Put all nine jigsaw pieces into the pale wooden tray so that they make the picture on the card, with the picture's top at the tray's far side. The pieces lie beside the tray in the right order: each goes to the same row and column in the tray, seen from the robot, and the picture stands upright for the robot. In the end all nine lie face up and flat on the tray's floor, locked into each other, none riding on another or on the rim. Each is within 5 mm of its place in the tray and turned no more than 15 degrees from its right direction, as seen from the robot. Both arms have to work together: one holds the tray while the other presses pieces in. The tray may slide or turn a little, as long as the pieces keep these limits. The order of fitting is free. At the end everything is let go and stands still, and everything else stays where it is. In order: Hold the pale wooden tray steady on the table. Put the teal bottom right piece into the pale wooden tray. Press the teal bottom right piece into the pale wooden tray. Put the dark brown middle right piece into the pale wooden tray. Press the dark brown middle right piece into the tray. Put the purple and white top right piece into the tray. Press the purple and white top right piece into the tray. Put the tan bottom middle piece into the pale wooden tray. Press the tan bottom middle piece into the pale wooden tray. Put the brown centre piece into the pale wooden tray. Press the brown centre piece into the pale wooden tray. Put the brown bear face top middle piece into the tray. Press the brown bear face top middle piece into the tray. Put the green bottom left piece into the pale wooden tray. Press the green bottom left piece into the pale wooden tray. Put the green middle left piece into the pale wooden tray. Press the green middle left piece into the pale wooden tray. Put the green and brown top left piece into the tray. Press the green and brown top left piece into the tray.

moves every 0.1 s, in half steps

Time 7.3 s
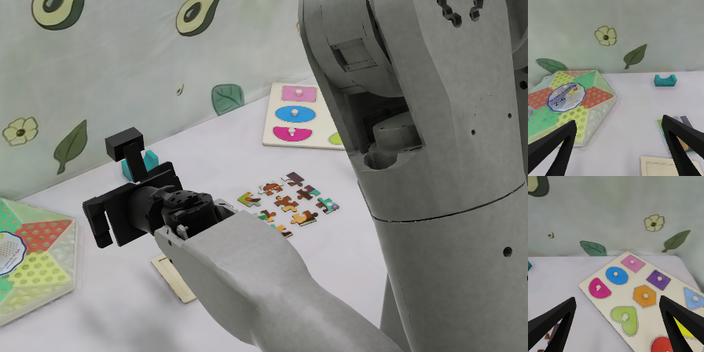C538 R540669542441536572578500563089e635658415 L447671462442538572578499563089e552658343

R496500499500498500500e500500503
R482502493500490500500e501502508 L498506496
R464502490503482500500e500506518 L498506496
R448502487503474500500e501510533 L498504496
R436502483504466498500e502512544 L498502496
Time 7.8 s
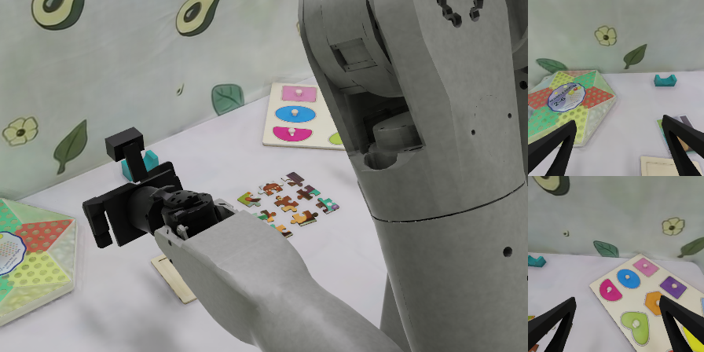C538 R535669540434536566571501571089e635659418 L447671462442538572578499563089e552658343

R428504476505458497500e503514552
R428508471505454497500e502514559
R429514466505450494500e501514564
R434520460505446491500e502512569
R444522458505446488500e501512574
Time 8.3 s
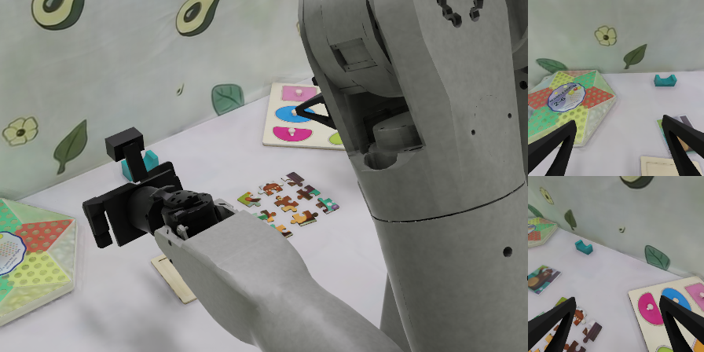C538 R516673530412538529530496595089e635663434 L447671462442538572578499563089e552658343

R458526457503444487500e502508578
R471532457503444484500e501506579
R487536463501446480500e500504578
R499536467501450477500e498502577
R509534474501452477500e498498574
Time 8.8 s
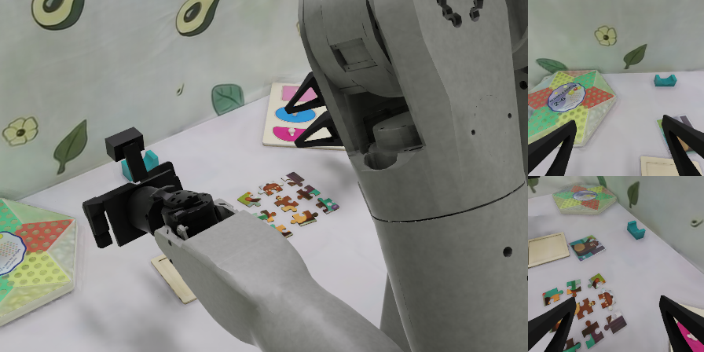C538 R511681519416552485480496598089e635664452 L447671462442538572578499563089e552658343

R521534478498456477500e500496571
R529532488498460477500e501494564
R535528493500466479500e499494557
R532522496498472480500e500494550
R529518496499476483500e501494540
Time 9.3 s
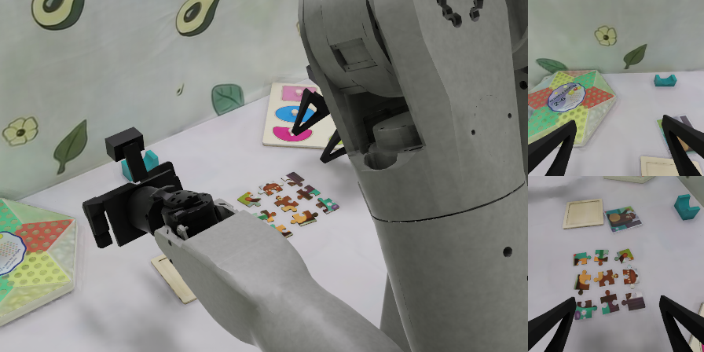C538 R518687515433564461453504588089e635663465 L447671462442538572578499563089e552658343

R523514498499482486500e500494531
R514506502499490492500e500496518
R507504498501496496500e499498507
R503504497
R501504496
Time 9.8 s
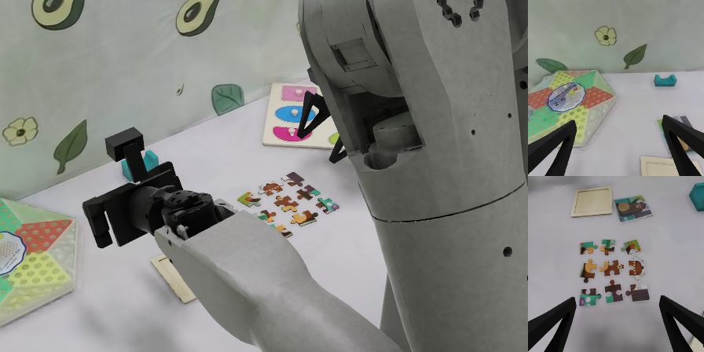C538 R521689516440567456446507584089e635662469 L447671462442538572578499563089e552658343

R501504493
R501504493
R500504494
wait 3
L500502503500502500500e497500500
L502504510502508501500e490502499
L506510521503516503500e480504496
L506516526503524503500e467506493
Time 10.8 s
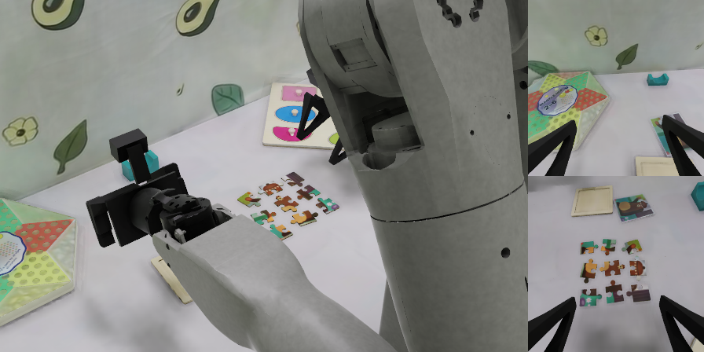C538 R521689516441568456446507584089e635662469 L449672465448537578583497556089e550658342

L506518534503532503500e455508494
L507518535503536505500e447510495
L510522532503540505500e440508494
L515526526503546505500e434508491
L511530517500548506500e428506492
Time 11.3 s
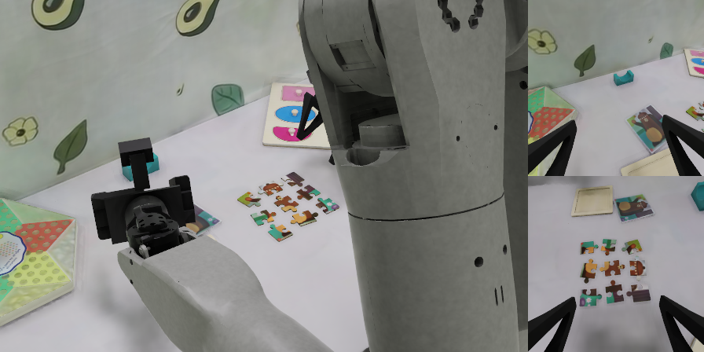C538 R521689516441568456446507584089e635662469 L454677473476532592597498526089e539660340

L510532506499550507500e424504494
L511532496496552507500e424502494
L507534482495550506500e424500494
L503534471493550505500e424496494
L498534462492548506500e426494495
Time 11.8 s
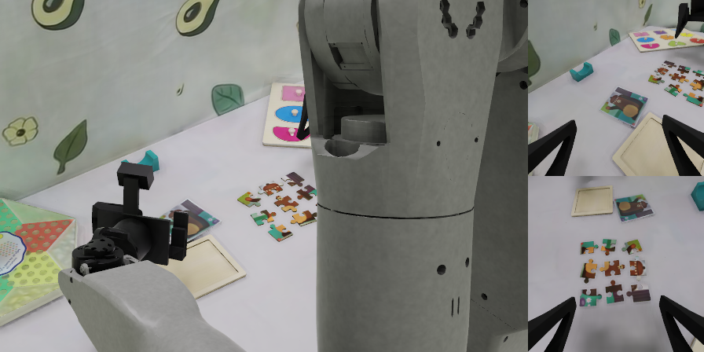C538 R521689516441568456446507584089e635662469 L460686470520534592598501478089e521660339

L492532454489544507500e430492496
L487530447490542505500e434492497
L484524447490538505500e442490498
L482520450489530504500e449490499
L481514458492524504500e459492499
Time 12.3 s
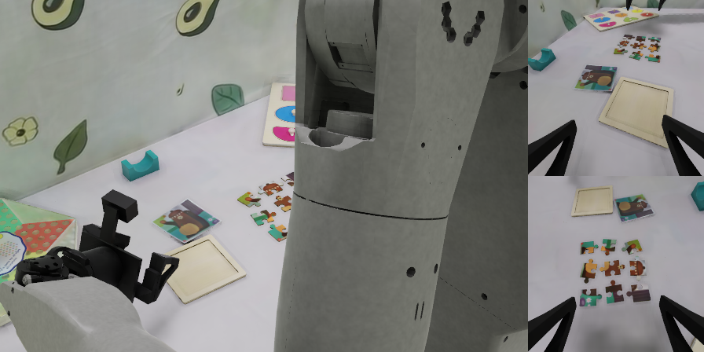C538 R521689516441568456446507584089e635662469 L459693456552543574582500443089e506658338

L484510466495518503500e469494500
L488508480496510502500e482496500
L494502492e490498502
L496500499
hold
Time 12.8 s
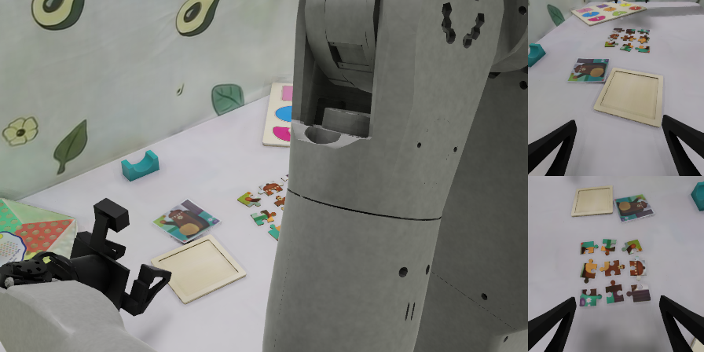C538 R521689516441568456446507584089e635662469 L458694453556545570578500438089e503657337

hold
hold
R512508492500498500460 L506506505500502500460
R524518481498498499460 L515510510500504500460
R534542472498498499463 L527520518500506500460
R536554470498498499484e544488485 L534524521500506500460
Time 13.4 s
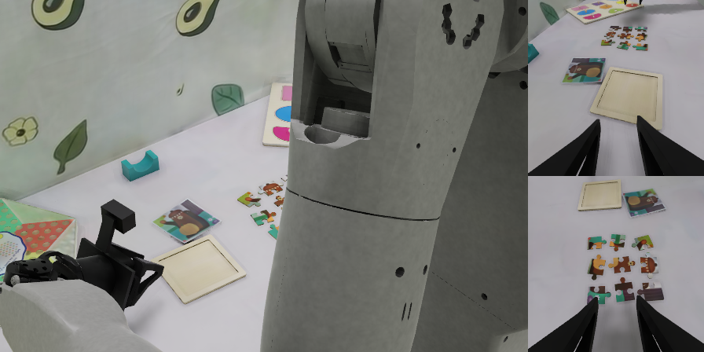C538 R524694512442568455444507583039e638662466 L461697454558546568576500435030e503658339

R528546476e539488494 L529520519500504500469
R523540485498496499500 L526520516501502498486
R513532490 L522522514500502500500
R508524494 L518518510500502500505
R502516486 L515510507501502498505
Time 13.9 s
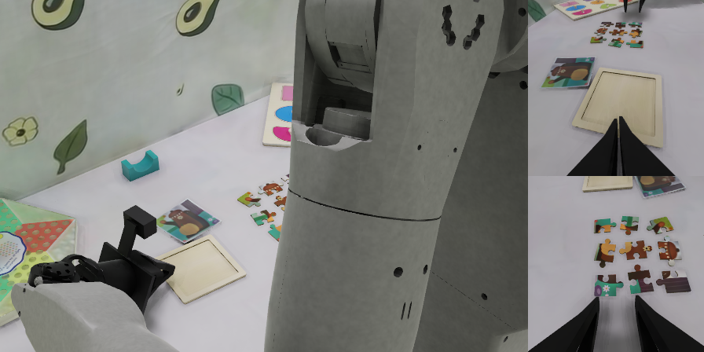C538 R529702509443568454443507582038e643660464 L466702457560546566574500433003e504659341

R498512480 L506506505
R496508486 L505504504
R496506486 L503506503
R496506489 L504508501
R498506490 L504512498
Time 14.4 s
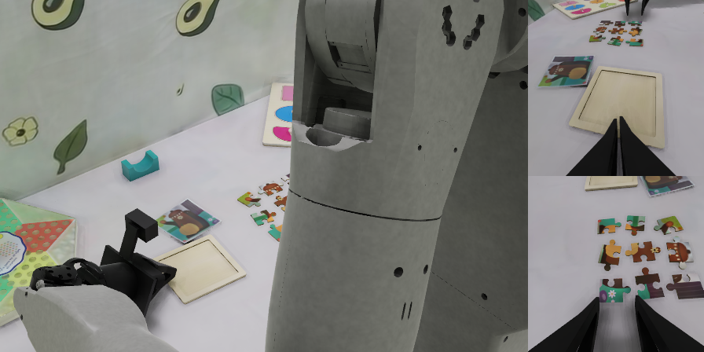C538 R528704506443568454443508582038e643661463 L467703457560545566574500433003e505659341

R498506490 L505514497
R498504493 L505516494
R497502495 L504512495
R498502496 L504506498
L504502501
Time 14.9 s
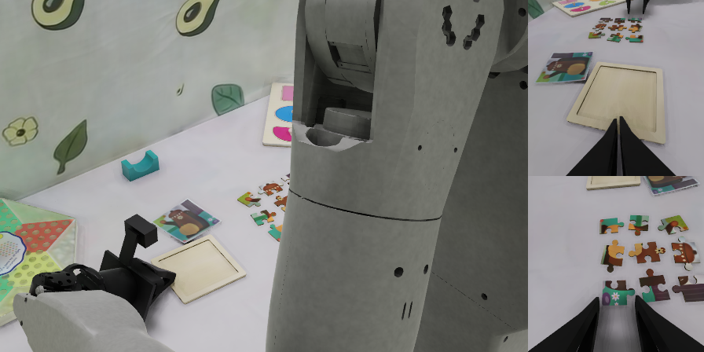C538 R528705505443568453443508582038e643661462 L466705456560545566574500433003e505659341

L504502501
L504502501
L503502500
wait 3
L502488501
L500474503
L495468503
L489468504500498500500
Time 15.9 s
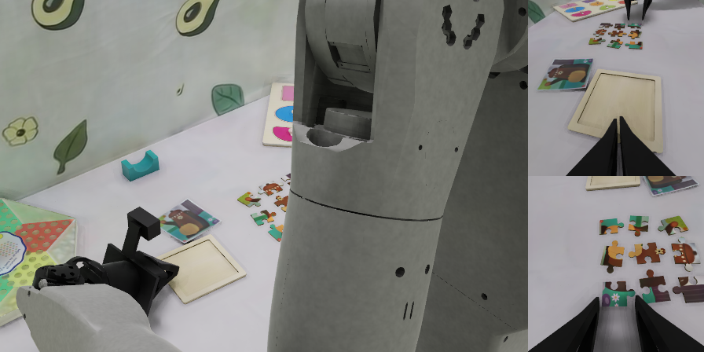C538 R528705504443568454443508582038e643661462 L467702458560545566574500433003e505659341

L482474500499496502500
L479482498499494502500
L483488496
L485490496
L491492498
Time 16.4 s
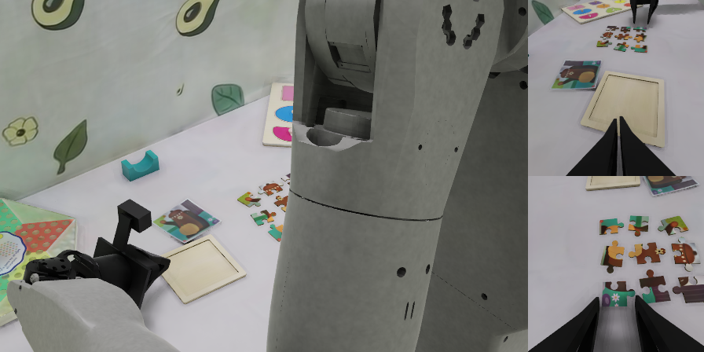C538 R528705504443568454443508582038e643661462 L464699457558545568576500435003e505659340

L490494499
L492494501
L493494499
L494496498
L493496499
L494496500
hold
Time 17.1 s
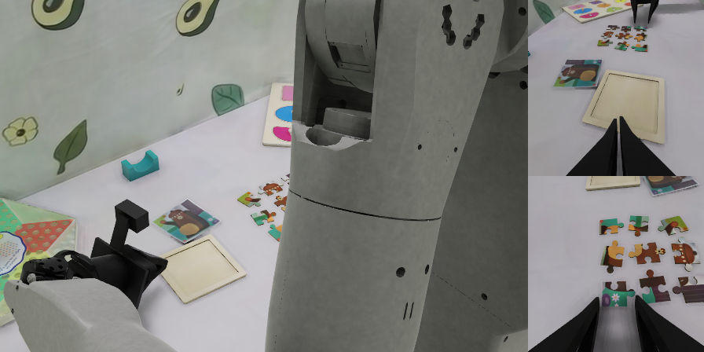C538 R528705504443568454443508582038e643661462 L464699457558545568576499435003e504659340

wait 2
L505504504
L509510505500502500500
L515518504500506500500
L517522504502506501500
L516520503
L509514502
L506510502
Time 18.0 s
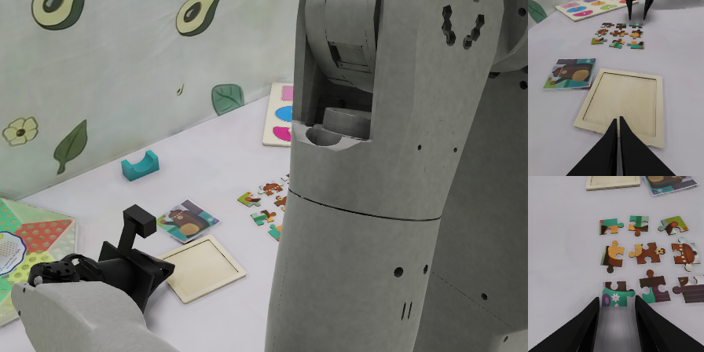C538 R528705504443568454443508582038e643661462 L466702457560546566574500433003e504659341

L507512501
L510512501
L507514498
L505518497
L504520493
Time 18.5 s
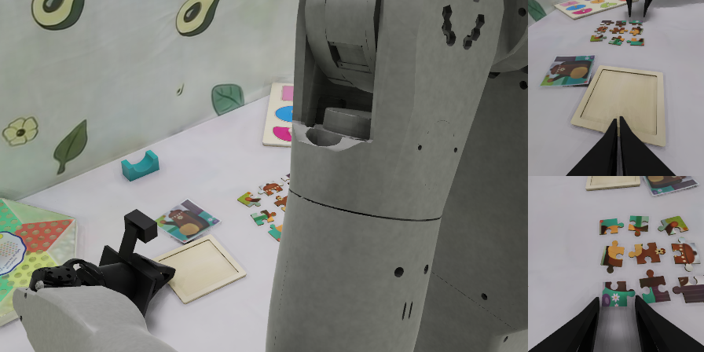C538 R528705504443568454443508582038e643661462 L466704457559545566574501433003e505659341

L505516494
L505510497
L506506500
L504506501
L504506501
L506504500
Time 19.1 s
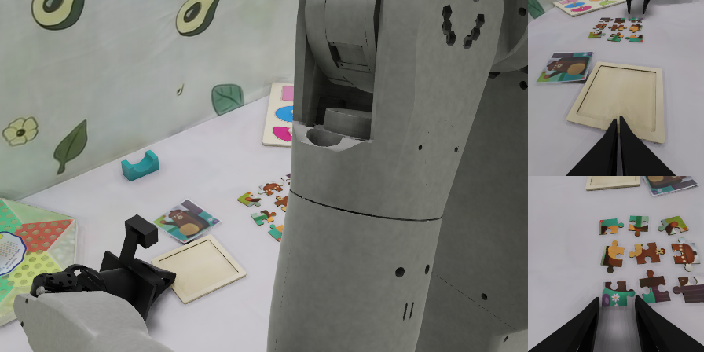C538 R528705504443568454443508582038e643661462 L466705456559545566574501433003e505659341

L503502500
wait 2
L500488503
L499474504
L496468505
L493466505
L486476501500498500500
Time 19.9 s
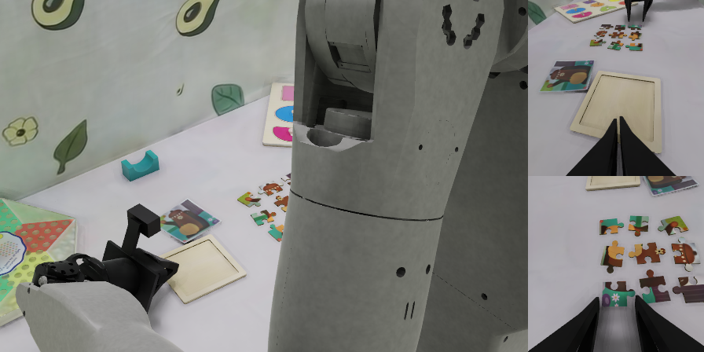C538 R528705504443568454443508582038e643661462 L467701457560545566574500433003e505659340

L480482499500494500500
L480486499
L484486500
L489490501
L492492501
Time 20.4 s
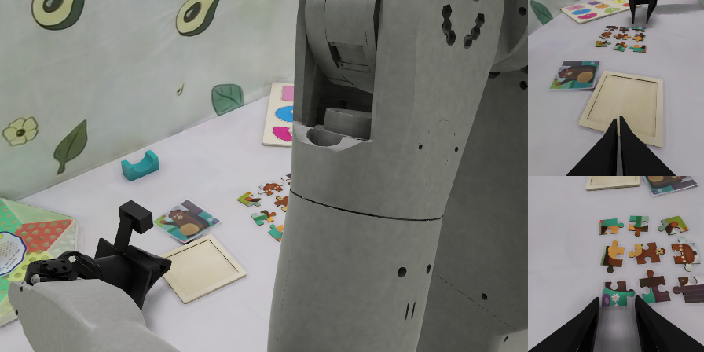C538 R528705504443568454443508582038e643661462 L465699457558545568576500435003e505659340

L492494501
L492494501
L494496500
L497498500
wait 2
L503504503
L506510505500502500500
L512518505500504500500
L516522506500506500500
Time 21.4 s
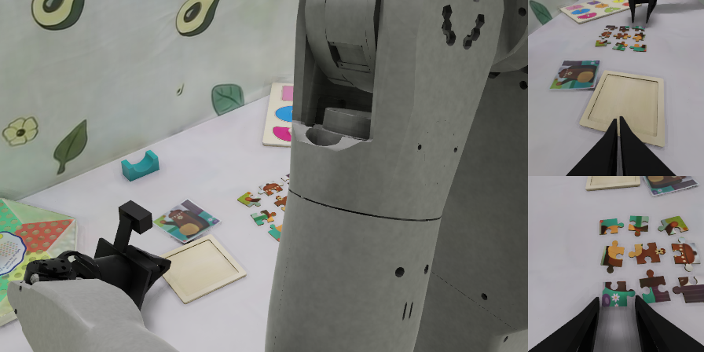C538 R528705504443568454443508582038e643661462 L465700457559545567575500434003e504659340

L514522502
L507514501
L504508501
L506510500
L506512500
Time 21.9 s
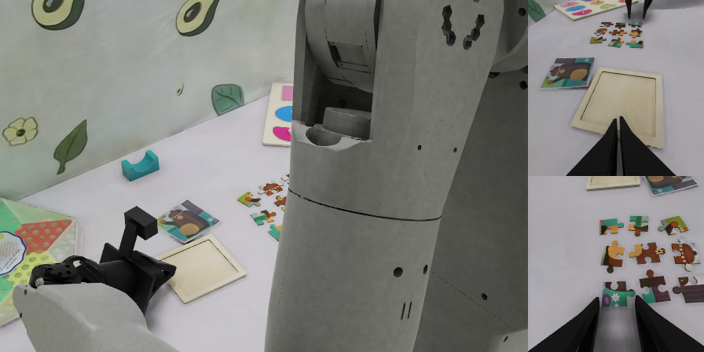C538 R528705504443568454443508582038e643661462 L466702457560545566574500433003e504659341

L507516495
L505518494
L506518492
L505516494
L505510497
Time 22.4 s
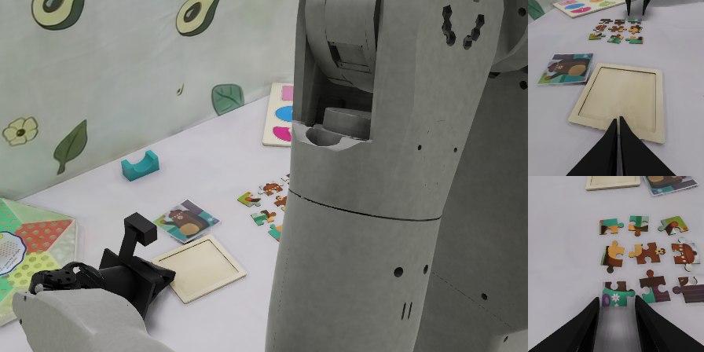C538 R528705504443568454443508582038e643661462 L466704456560545566574500433003e505659341

L504508498
L506508500
L506508500
L506506500
L506506500
L506506500
L503504500
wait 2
L500488500
L497476503
L495468503
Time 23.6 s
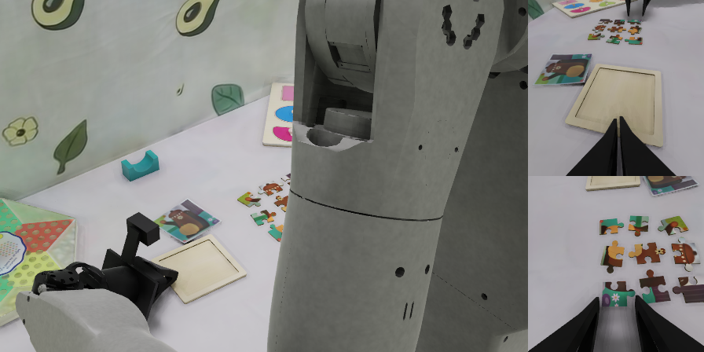C538 R528705504443568454443508582038e643661462 L467704457560545566574500433003e505659341

L490466505
L483472501500496500500
L479478500500494500500
L482482500502494501500
L486488501
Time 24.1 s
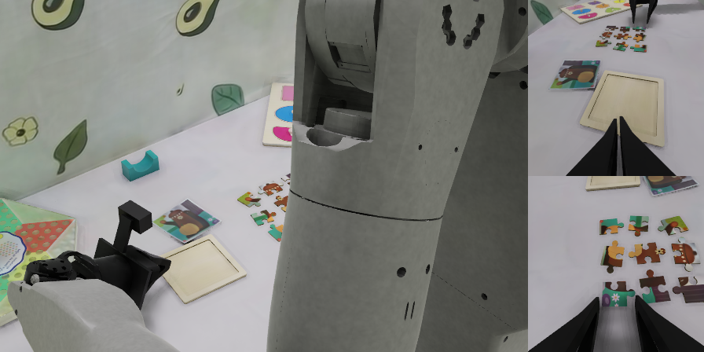C538 R528705504443568454443508582038e643661462 L465699457558545568576500435003e505659340

L492490501
L494492500
L494494500
L494492500
L494492500
L497494500
hold
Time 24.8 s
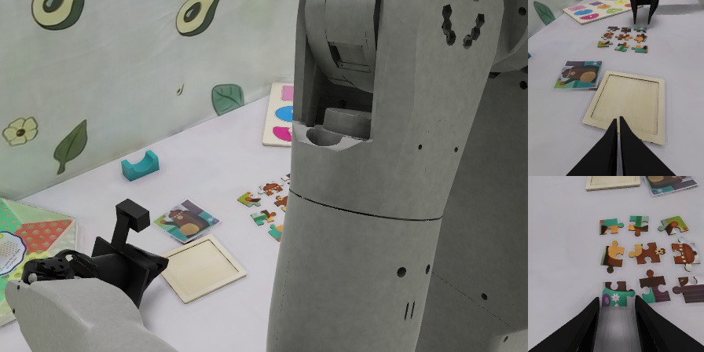C538 R528705504443568454443508582038e643661462 L464698457558545568576500435003e505659340

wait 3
L503506503
L507512504500504500500
L514520502500508500500
L518526500500508500500
L513522500499506502500
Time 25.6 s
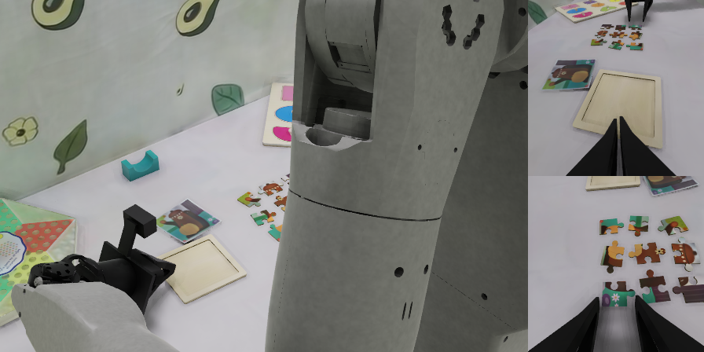C538 R528705504443568454443508582038e643661462 L467702457560545566574500433003e504659341

L506514500
L504508501
L503510500
L506512500
L505516497
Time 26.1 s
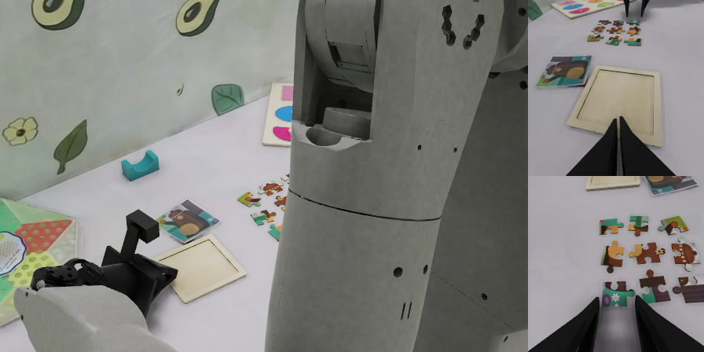C538 R528705504443568454443508582038e643661462 L467704457561546565573500432003e504659341

L505516494
L502518491
L502514494
L501510496
L503506500
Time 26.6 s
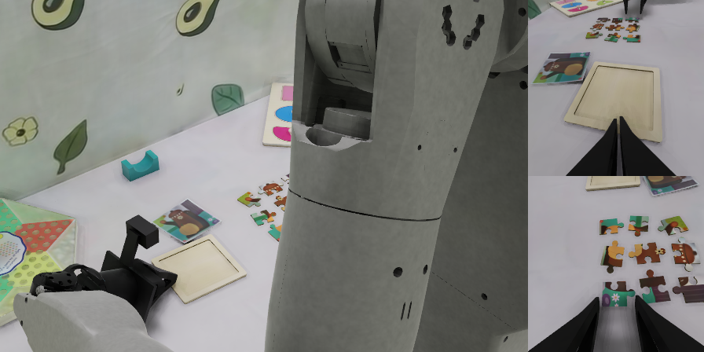C538 R528705504443568454443508582038e643661462 L467705456561545565573501432003e504659341

L503506500
L501506498
L501506498
L501506498
L501504498
L501504498
L501504498
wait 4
L499490502
L497476503
L496466505
L495462506
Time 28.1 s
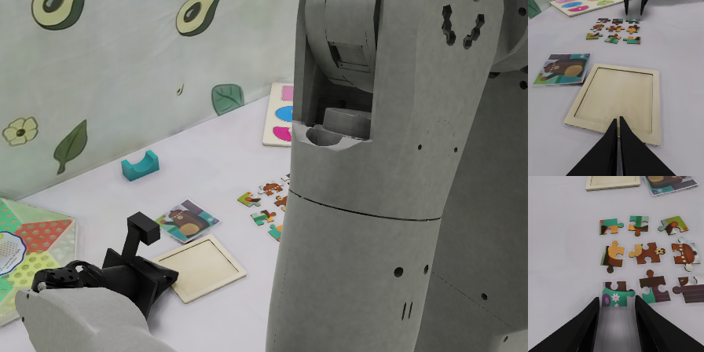C538 R528705504443568454443508582038e643661462 L467704456560546565573499432003e505659340

L486464507503496500500
L479470506503492500500
L482476506503494500500
L490480505504496498500
L495482506
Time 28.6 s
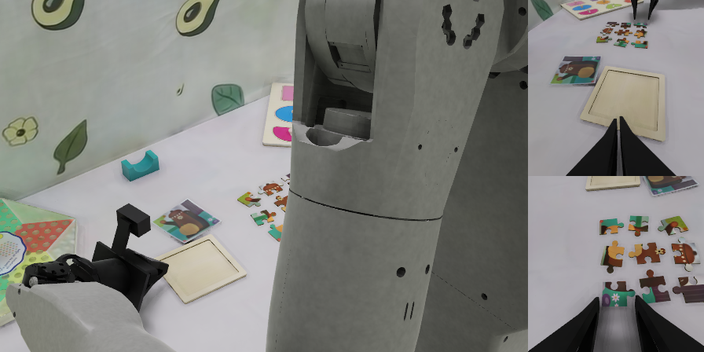C538 R528705504443568454443508582038e643661462 L464700456557546568576500436003e505659340

L499484504
L500484506
L500486506
L499486504
L499484504
L499488504
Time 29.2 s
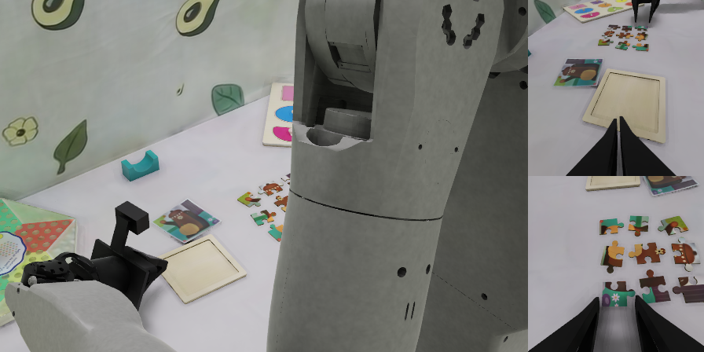C538 R528705504443568454443508582038e643661462 L464699457557545568577500436003e505659340

L499494502
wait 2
L504504501500502500500
L510510503500504500500
L514518502499508502500
L517524499499510502500
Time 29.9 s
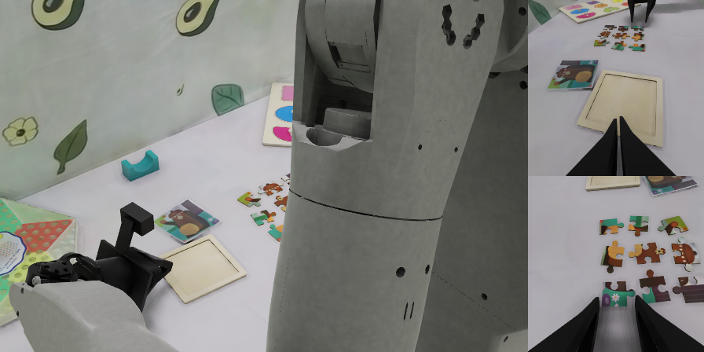C538 R528705504443568454443508582038e643661462 L465700457559545567575500434003e505659340

L511520499499508502500
L503512500
L500508500
L501510498
L504512498
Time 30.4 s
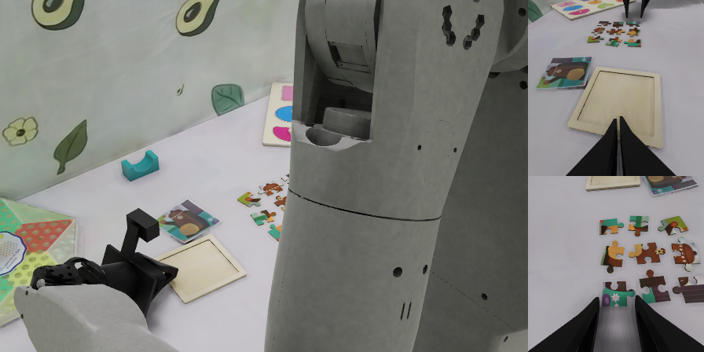C538 R528705504443568454443508582038e643661462 L467703457561545565573500432003e504659341

L502514494
L502516491
L501518490
L499514492
L501508496
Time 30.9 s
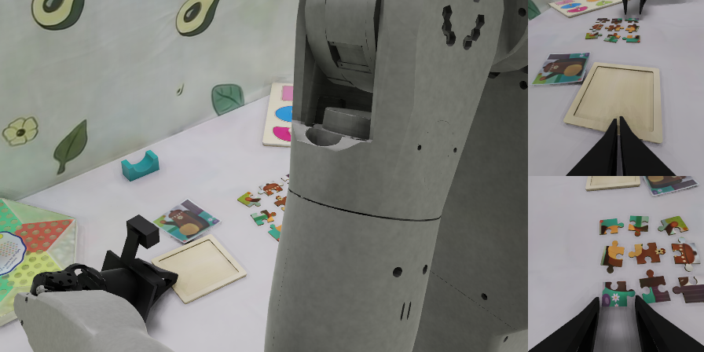C538 R528705504443568454443508582038e643661462 L467705456561545565573501431003e504659341

L500506497
L500506497
L500506497
L500506497
L500506497
L500504497
L500504497
L500504497
L501504498
L501504498
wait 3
R501504498
R501508496
R502510494
R500510494
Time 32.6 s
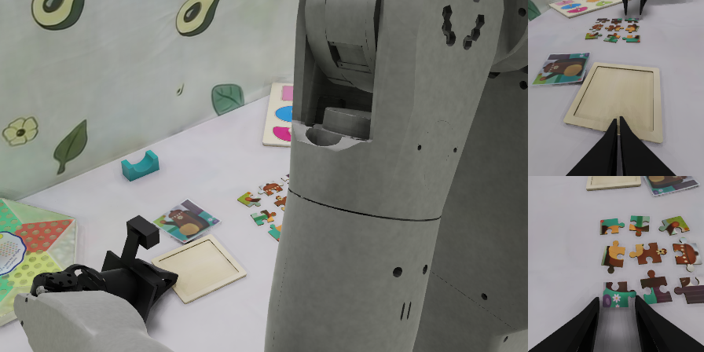C538 R528705504442567454443508582038e643661461 L467705456561545565573501431003e504659341

R500510494
R500510494
R500512494
R501516493
R500512494
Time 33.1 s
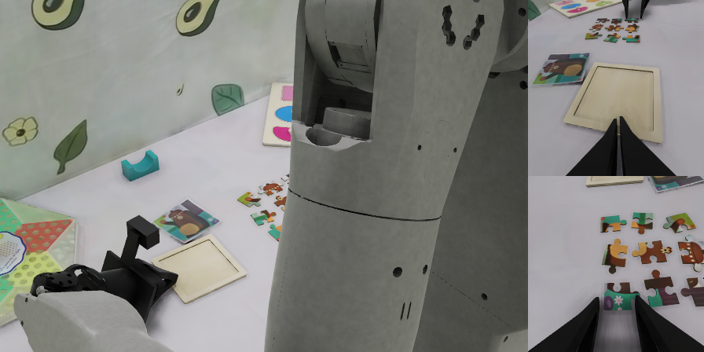C538 R528707503442567454443507582038e643661460 L467705456561545565573501431003e504659341

R501508496
R501506498500500500485
R500504497500500500485
R501504498501500498492
R500506500
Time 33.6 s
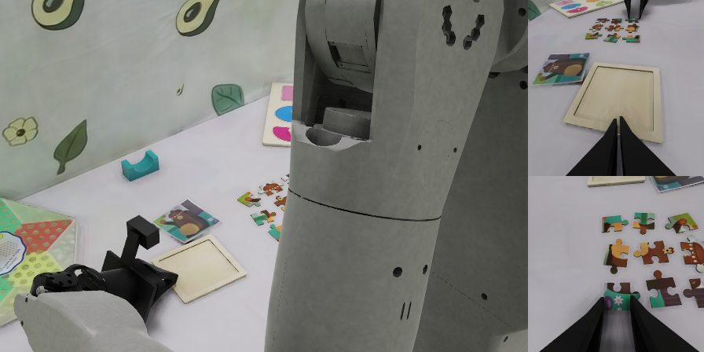C538 R528707502442567453443507582028e643661460 L467705456561545565573501431003e504659341

R500504500
R500504500
R500504500500500500506
R500504500
R500500503
R500494506
R500484503
R497474503
R499478502
R500488500
R503494503
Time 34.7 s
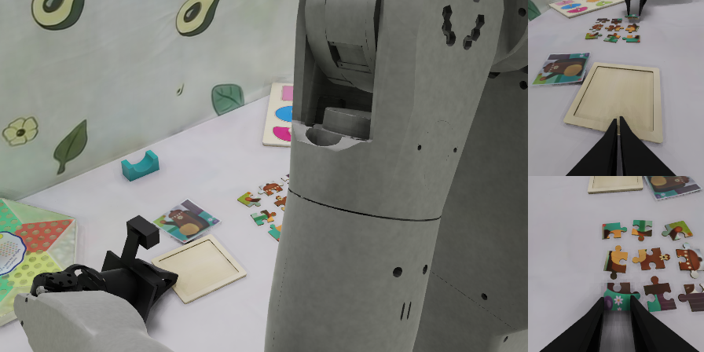C538 R527705502442567454443507582028e643661460 L467705456561545565573501431003e504659341

R503494503
R503494503
R502496501
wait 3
R488494492
R477490483
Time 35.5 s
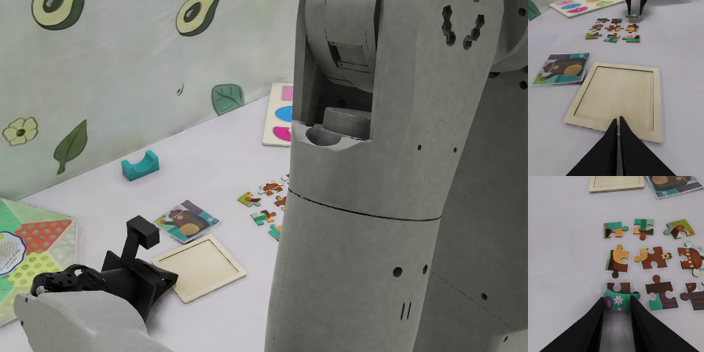C538 R527705502443567453443508582028e644661460 L467705456561545565573501431003e504659341

R456486468
R439484454
R428484449
R429486453
R440488462
